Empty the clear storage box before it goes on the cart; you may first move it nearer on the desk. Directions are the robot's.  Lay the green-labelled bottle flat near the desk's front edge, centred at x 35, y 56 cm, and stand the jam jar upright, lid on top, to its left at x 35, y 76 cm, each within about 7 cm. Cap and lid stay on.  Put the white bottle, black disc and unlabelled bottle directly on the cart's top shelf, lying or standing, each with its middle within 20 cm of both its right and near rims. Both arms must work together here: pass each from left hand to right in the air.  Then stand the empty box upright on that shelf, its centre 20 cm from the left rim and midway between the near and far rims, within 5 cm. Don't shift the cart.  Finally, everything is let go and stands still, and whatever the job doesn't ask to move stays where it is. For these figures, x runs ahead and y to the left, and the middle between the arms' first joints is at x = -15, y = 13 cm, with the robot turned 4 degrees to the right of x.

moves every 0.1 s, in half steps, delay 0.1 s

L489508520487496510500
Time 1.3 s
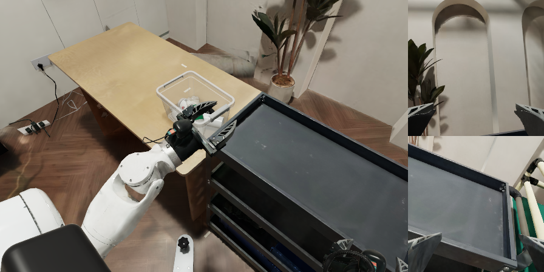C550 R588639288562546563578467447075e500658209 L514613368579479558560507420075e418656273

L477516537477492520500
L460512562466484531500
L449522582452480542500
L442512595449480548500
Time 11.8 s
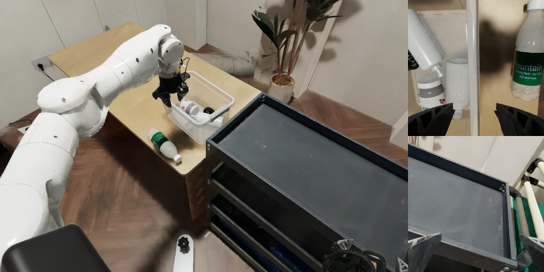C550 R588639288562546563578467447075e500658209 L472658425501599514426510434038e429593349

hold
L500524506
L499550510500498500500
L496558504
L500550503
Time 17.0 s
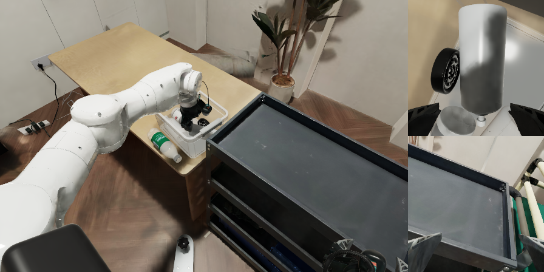C550 R588639288562546563578467447075e500658209 L489685424508598519465520409065e440603348

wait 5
L500518500
L500538503
L500552497
L504556493
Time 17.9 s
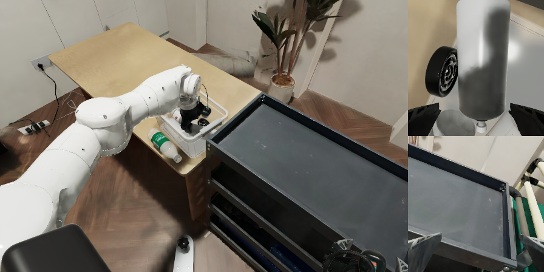C550 R588639288562546563578467447075e500658209 L489689424508598519465521409065e443605347

L507546493
L507534493
L509516494e509508494
L504506496
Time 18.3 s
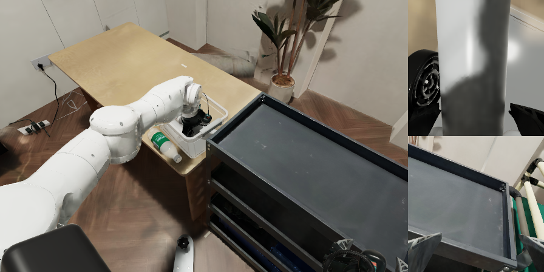C550 R588639288562546563578467447075e500658209 L490697424508598519465520409065e448609345

L500500500501500501475
L500500500501500501475
L500500500500500500486
L500500500500500500487
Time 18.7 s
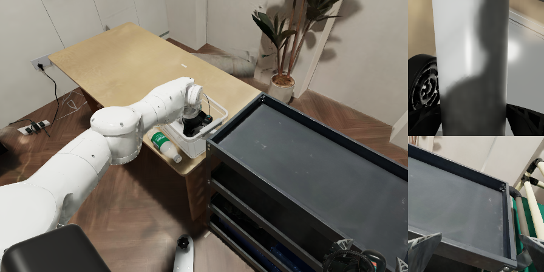C550 R588639288562546563578467447075e500658209 L490698423508598519465521409054e449609345

L499500501500500500487
L499500501
L499500499
hold
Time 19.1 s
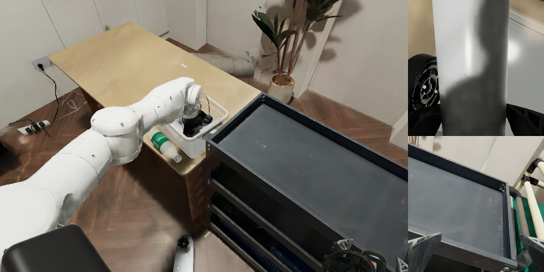C550 R588639288562546563578467447075e500658209 L490698423508598519465521409054e449609344

hold
hold
hold
R489500523500492486500 L493474504
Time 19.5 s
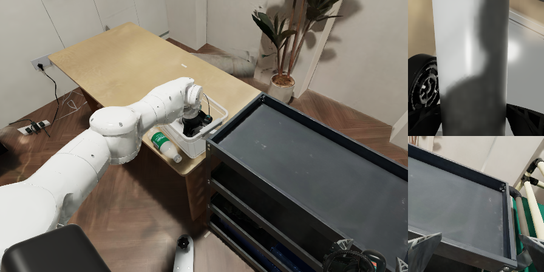C550 R588639288562546563578467447075e499658209 L490698423508598519465521409054e447609345

R479500544501482473500 L489448508
R459510578503468458500e436492484 L487402513
R450510597503460441500e455492469 L487372513
R440518607503456438500 L491354514
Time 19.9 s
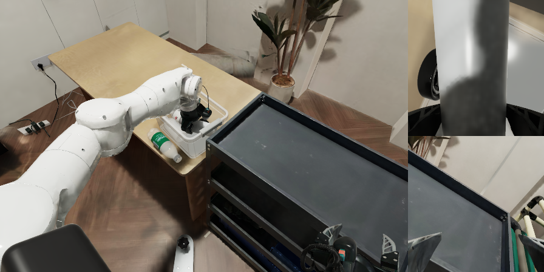C550 R583637301561526575573445460075e493657207 L489685423507598518464519409054e441604347

R442516606502456436500 L493354513
R442516609500456435500 L510352499503502497490
R442512612502456431500 L524352487501504499490
R432512619503456435500 L564396451500512500490
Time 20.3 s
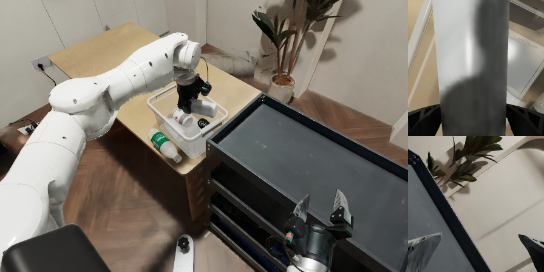C550 R571638323539498592548415478075e500657202 L489657422508598517464519409054e434593350

R423512624500458438500 L601438420500518500490
R418508624500462443500 L616464399499524501490
R416506623503466449500 L615462400499524501490
R422504609503472458500 L602466413499520501490
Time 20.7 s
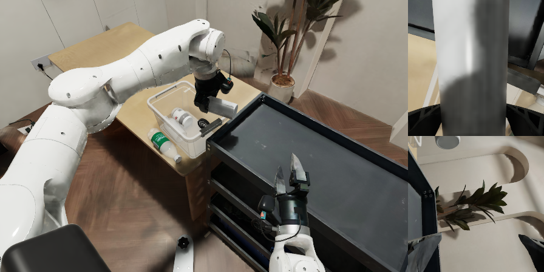C550 R554639349506486599510402485075e518656212 L507645406509598515453517413054e438587350

R430504595500476463500 L592470422499518501490
R450504566500484475500 L565480444499514501490e538468493
R469502542501490484500 L545484461500510500490e525466494
R484504521499494493500 L523482489
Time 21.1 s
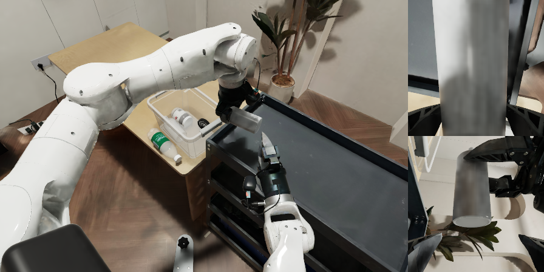C550 R541639366488485598490402484075e526653226 L523642392509599511444514418054e446584349

R496500507 L511488497
hold
L501496501
L501496501
